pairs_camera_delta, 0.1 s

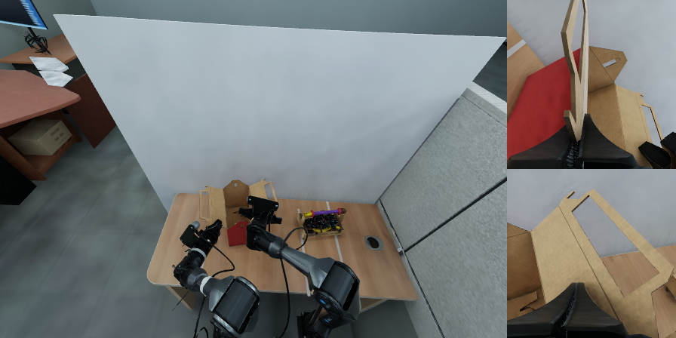R 35 161 848, 14 -21 97, 97 23 -9, 0. L -140 214 812, 29 -47 83, 52 -65 -56, 3. Camera 924, 3 -69 -72

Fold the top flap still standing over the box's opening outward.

R: position x=+4 y=+2 z=+1 rotation rx=-0.1 ry=-0.7 rz=+0.4 | L: position x=-2 y=+1 z=+1 rotation rx=+0.2 ry=+0.9 rz=-0.9 grip=-3
